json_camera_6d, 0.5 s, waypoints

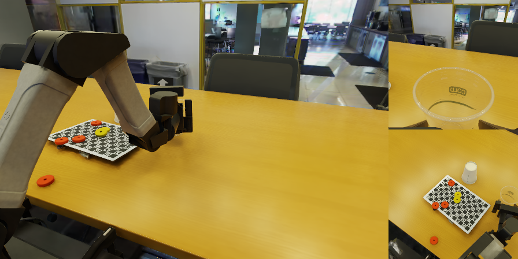R -62 -22 784, 7 -35 93, 100 -1 -8, 74. Camera 377, 0 -89 -45
{"arm": {"position": [-0.062, -0.022, 0.784], "rotation": [-0.039, -0.935, -0.352, 0.997, -0.012, -0.077], "gripper": 0.074}}

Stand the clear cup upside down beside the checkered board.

{"arm": {"position": [-0.066, 0.001, 0.799], "rotation": [0.006, -0.951, -0.308, 0.997, 0.031, -0.075], "gripper": 0.074}}
